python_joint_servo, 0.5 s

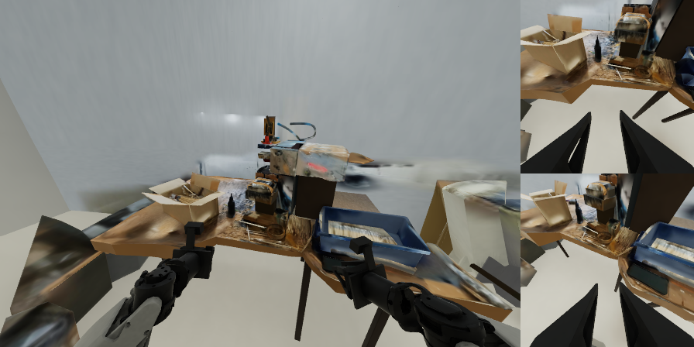R joints -8 -64 21 148 -89 -34 -54, 445 -171 219, 84 26 -47, 29 -96 0, 32. L joints 2 40 -6 -141 82 54 -59, 502 232 223, 88 -7 -46, -8 -100 1, 43. Torso joints -327. Base. Camera 145 58 612, 94 0 -33, 0 -100 0
right.servo_j([-0.135, -1.114, 0.362, 2.584, -1.555, -0.601, -0.948])
right.gripper.move(0.032)
left.servo_j([0.043, 0.700, -0.102, -2.465, 1.426, 0.943, -1.033])
left.gripper.move(0.043)
torso.move(-0.327)
base.move(0.000, 0.000, 0.000)

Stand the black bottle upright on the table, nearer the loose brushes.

left.gripper.move(0.044)
base.move(0.025, 0.004, -0.006)
